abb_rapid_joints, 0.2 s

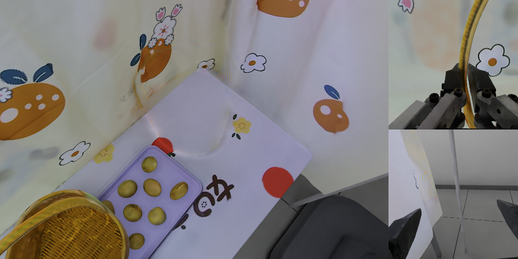R joints -97 63 72 133 39 -35 -25, 424 -335 203, 93 26 -28, 26 -96 -1, 88. L joints -15 -1 48 -88 9 -1 -3, 645 607 379, 100 7 -2, -3 13 -99, 10. Camera 449 386 753, 28 -29 -91, -72 -69 -1
T_ROB_R: MoveAbsJ [-96.9,63.4,72.4,133.4,38.9,-34.6,-24.6], vmax, fine, tool0;
T_ROB_R: g_MoveTo 88.2;
T_ROB_L: MoveAbsJ [-15.3,-0.6,48.0,-87.6,9.2,-0.6,-2.6], vmax, fine, tool0;
T_ROB_L: g_MoveTo 10.0;

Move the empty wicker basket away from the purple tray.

T_ROB_L: MoveAbsJ [-15.0,-2.0,48.3,-83.1,9.3,-1.7,-3.4], vmax, fine, tool0;
T_ROB_L: g_MoveTo 0.0;
